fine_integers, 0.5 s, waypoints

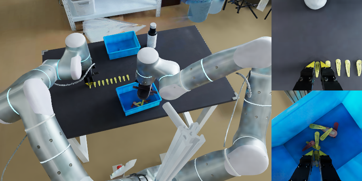R 498 -63 19, 0 0 -100, 50 86 0, 12. L 679 248 13, 0 0 -100, -4 -100 0, 12. Camera -108 146 1091, 52 -13 -85, -25 -97 0
49813,-6348,1940,8174,30298,49,1216,67930,24780,1252,31379,-660,-39,1187

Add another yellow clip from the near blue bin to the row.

48659,-5819,3570,8179,30300,48,696,67926,24785,1252,31380,-670,-47,660
